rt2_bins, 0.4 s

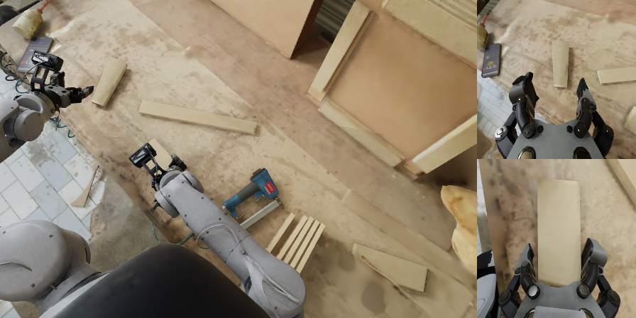R 262 365 21, 12 61 -78, 99 -11 7, 96. L 266 718 143, 72 40 -57, 43 -90 -9, 78. Camera 205 4 915, 25 22 -94, 66 -75 0

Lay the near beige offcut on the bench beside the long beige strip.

0 128 119 169 127 128 128 52 128 128 128 128 128 128 89
